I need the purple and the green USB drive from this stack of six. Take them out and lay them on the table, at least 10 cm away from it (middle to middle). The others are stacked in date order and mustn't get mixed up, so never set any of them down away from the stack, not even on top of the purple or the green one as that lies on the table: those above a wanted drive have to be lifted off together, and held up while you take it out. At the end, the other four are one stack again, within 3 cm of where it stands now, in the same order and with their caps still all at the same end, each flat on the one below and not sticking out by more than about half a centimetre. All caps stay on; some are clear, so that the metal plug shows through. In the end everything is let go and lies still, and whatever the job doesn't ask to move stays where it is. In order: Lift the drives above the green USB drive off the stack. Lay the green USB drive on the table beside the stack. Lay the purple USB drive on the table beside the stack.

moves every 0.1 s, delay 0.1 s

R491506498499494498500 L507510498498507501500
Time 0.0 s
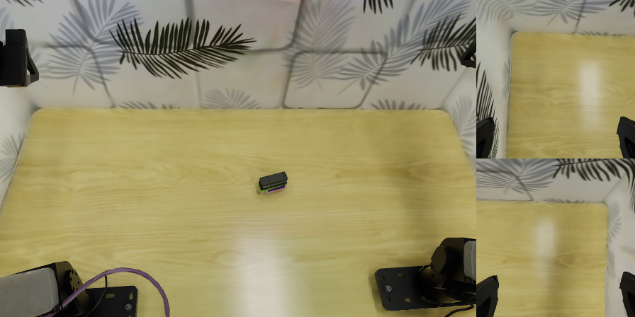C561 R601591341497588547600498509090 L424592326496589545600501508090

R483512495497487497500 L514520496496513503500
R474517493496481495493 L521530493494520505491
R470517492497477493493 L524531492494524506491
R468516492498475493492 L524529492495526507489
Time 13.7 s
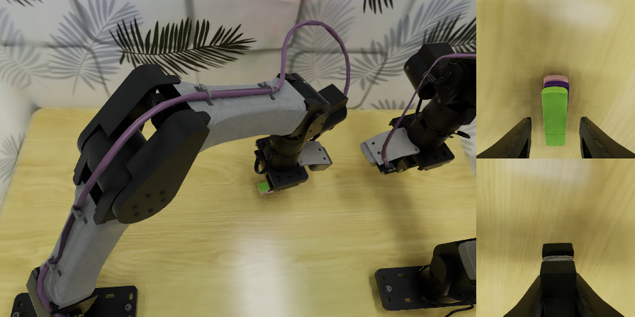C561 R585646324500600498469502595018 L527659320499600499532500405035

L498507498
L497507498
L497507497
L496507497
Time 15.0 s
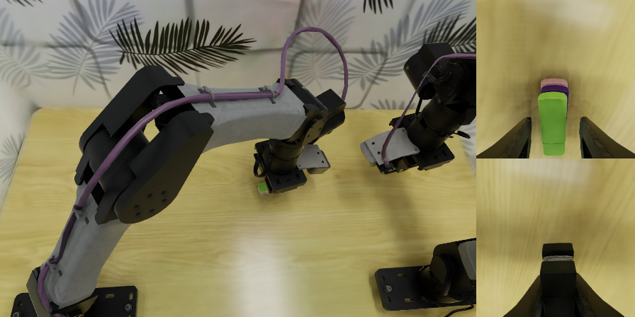C561 R585646324500600498469502595018 L526661319499600499532500405029

L499500500500500500488
L500499500500500500494
L500499500500500500494
L500499500500500500494
L500490500500500500505
L500481500
L490474499
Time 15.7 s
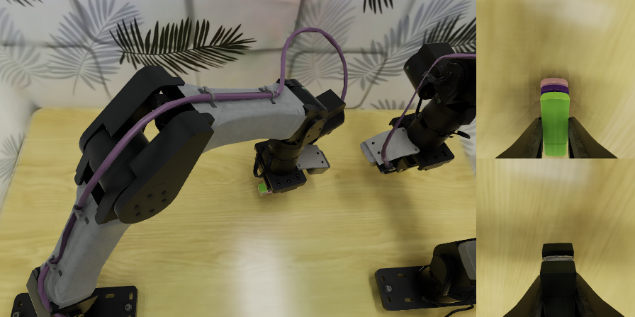C561 R585646325500600498469502595018 L526661319498600499533499405018

L481468500
L469472501
L460477501502500497500
L456485504502500496500
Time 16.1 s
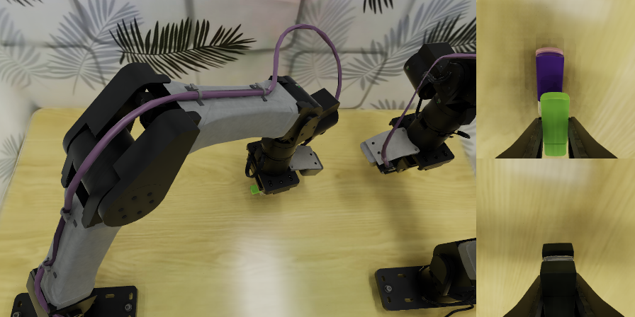C561 R585646325500600498469502595018 L517657316495600496533498406018

L459490506503501496500
L463492506504502495500
L467492507504503494500
L479490508505503494500
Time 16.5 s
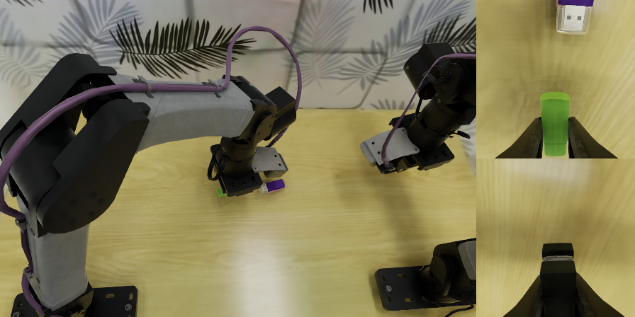C561 R585646325500600498469502595018 L503658315494600495535497406018

L486494510505503494500
L490498509505503495500
L488501507504502496500
L491497508504502496500
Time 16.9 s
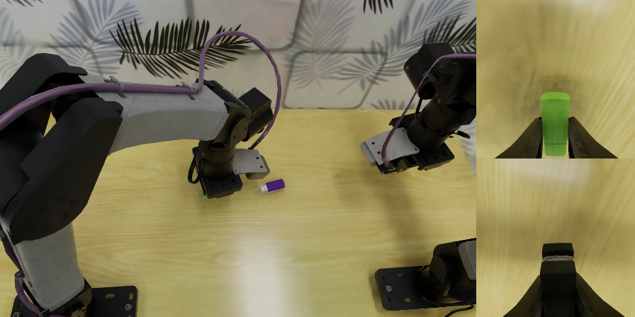C561 R585646325500600498469502595018 L496661315495600496534498406018

L498497509504502495500
L503497510504502495500
L504498508504501495500
L503499508504501496500
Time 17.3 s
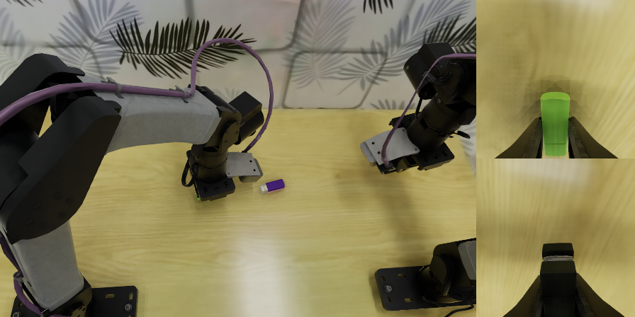C561 R585646325500600498469502595018 L494663315495600497533498406018

L502501507503500497500
L502502507503500497500
L502503506502500497500
L501502505
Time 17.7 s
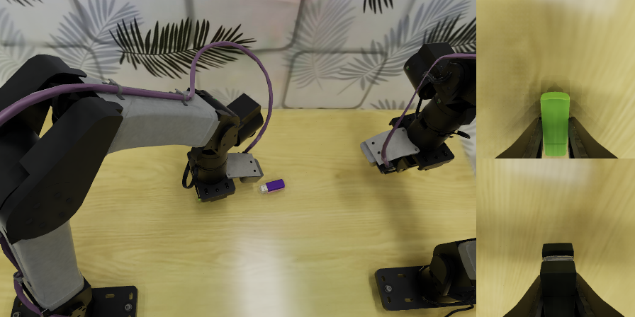C561 R585646325500600498469502595018 L494665315497600499533499406018

L500500505
L500499505
L499499504
L499499504
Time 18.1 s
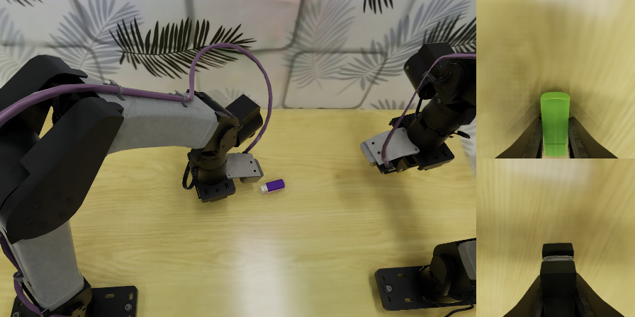C561 R585646325500600498469502595018 L495665316498600499533500406018

L499499503
L500499503
hold
hold
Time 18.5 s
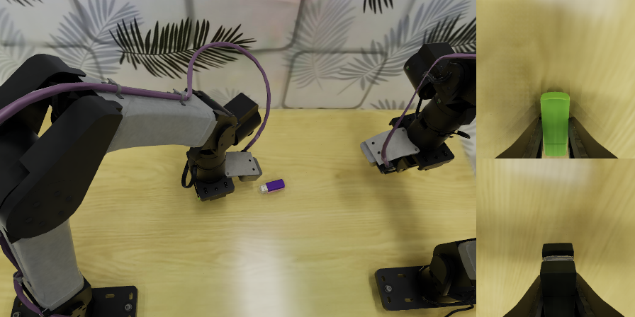C561 R585646325500600498469502595018 L494665317498600499533500406018

hold
L501499500500500500516
L501499500500500500516
L501499500500500500511
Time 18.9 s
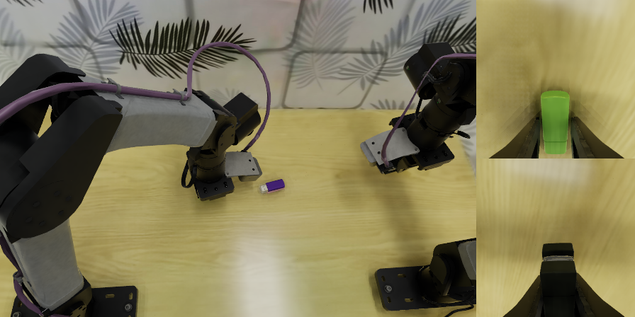C561 R585646325500600498469502595018 L494665317498600499533500406027

hold
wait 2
L501487500
L501475500
L511469502
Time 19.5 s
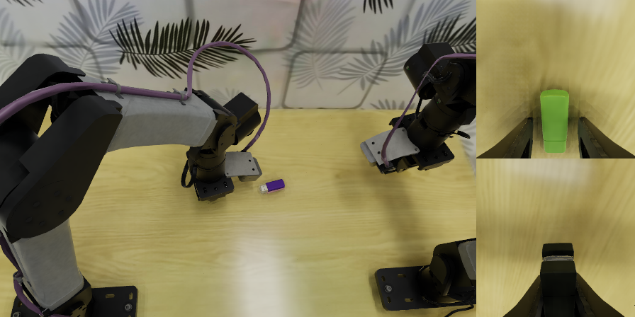C561 R585646325500600498469502595018 L494664317497600499533499406032

L521466502
L533472502
L539481499
L531493496
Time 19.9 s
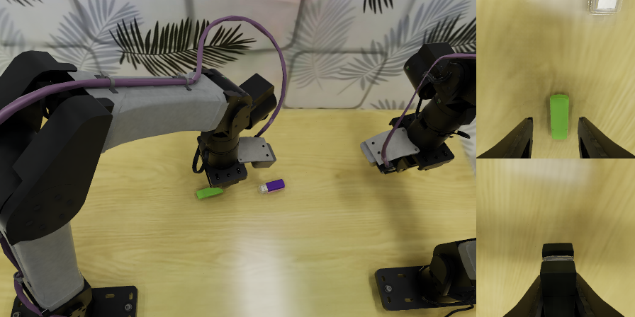C561 R585646325500600498469502595018 L502655320500600502532501405032

L528499495497498503505
L526499496497498502505
L530496498
L521496497
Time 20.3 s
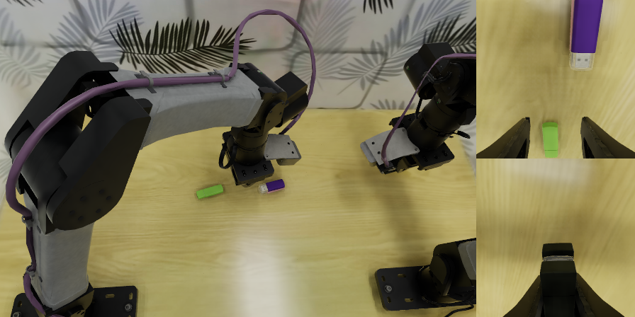C561 R585646325500600498469502595018 L513654321499600501531501405037

L516497496
L513498495498498502500
L516499496
L515499496
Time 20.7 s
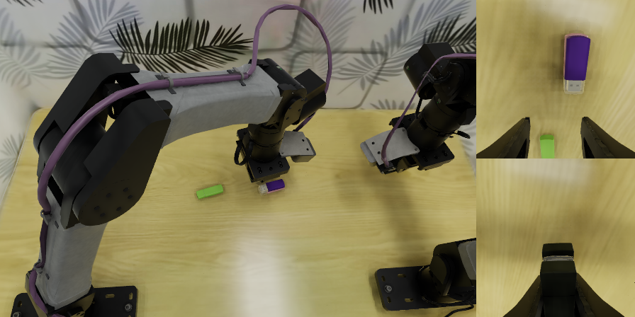C561 R585646325500600498469502595018 L519653322500600501532501405037

L512499495
L510499496
L510499497
L510500496
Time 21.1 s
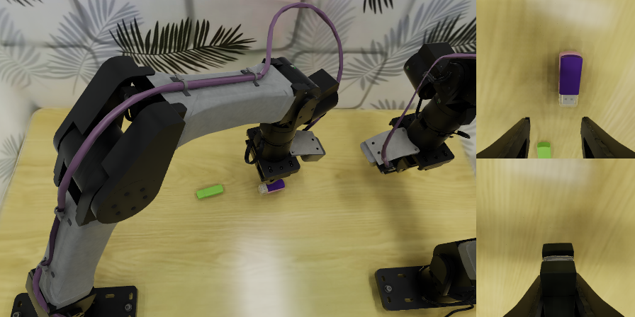C561 R585646325500600498469502595018 L523653322499600500532500405037

L509500496
L506500496
L504500496
L503500496
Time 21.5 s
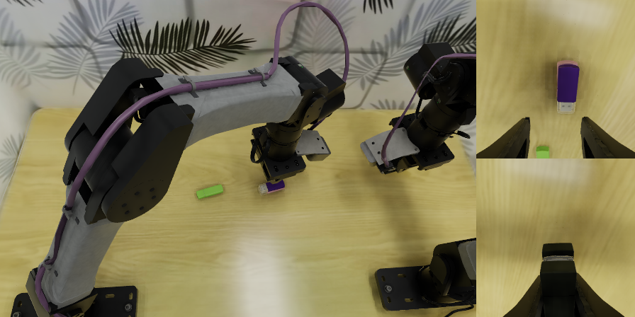C561 R585646325500600498469502595018 L524652322499600500532500405037

L503501496
L503501496
L503501497
L501500498
